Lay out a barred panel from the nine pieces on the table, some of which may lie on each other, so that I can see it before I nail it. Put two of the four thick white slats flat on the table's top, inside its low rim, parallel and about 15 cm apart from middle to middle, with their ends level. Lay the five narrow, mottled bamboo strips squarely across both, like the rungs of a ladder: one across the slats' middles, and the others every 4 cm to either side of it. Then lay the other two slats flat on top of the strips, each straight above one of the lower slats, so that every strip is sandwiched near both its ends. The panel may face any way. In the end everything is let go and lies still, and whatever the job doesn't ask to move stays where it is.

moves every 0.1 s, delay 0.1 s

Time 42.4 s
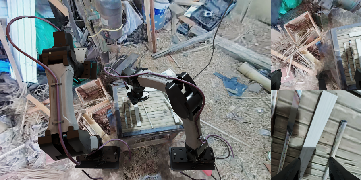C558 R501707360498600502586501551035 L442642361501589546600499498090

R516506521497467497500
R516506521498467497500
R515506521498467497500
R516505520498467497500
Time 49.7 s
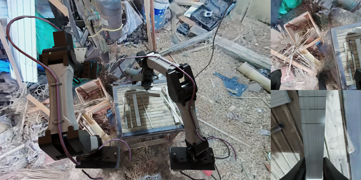C558 R515709382502600495515505599020 L442642361501589546600499498090

R514479483505532501490
R514481484506532502490
R516483485507533502490
R516483486507533502490
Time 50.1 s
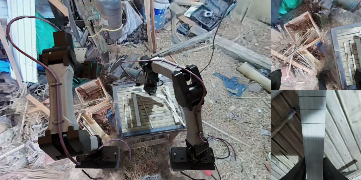C558 R521708372503600493542505591020 L442642361501589546600499498090

R514483487507533502490
R513483487507533502490
R514485486507533502490
R514485485506533502490
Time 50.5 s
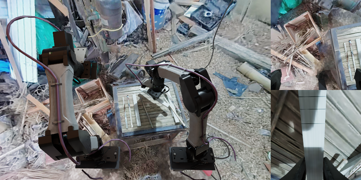C558 R527707365502600493564504577020 L442642361501589546600499498090

R514485486506533502490
R513486486506533502490
R512490487506533502490
R510493490506533502490
